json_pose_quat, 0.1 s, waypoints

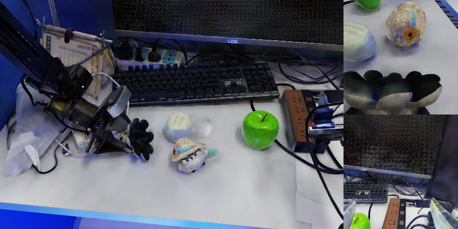R 249 -297 215, 99 7 9, 6 -99 11, 88. L 296 90 24, -11 -87 -48, -99 12 2, 48. Camera -223 -42 565, 75 7 -66, 9 -100 0
{"right": {"position": [0.249, -0.297, 0.215], "rotation": [0.015, 0.671, 0.058, 0.739], "gripper": 0.088}, "left": {"position": [0.296, 0.090, 0.024], "rotation": [0.385, 0.575, -0.640, 0.333], "gripper": 0.048}}

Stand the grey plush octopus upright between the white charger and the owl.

{"left": {"rotation": [0.389, 0.574, -0.637, 0.335], "gripper": 0.025}}
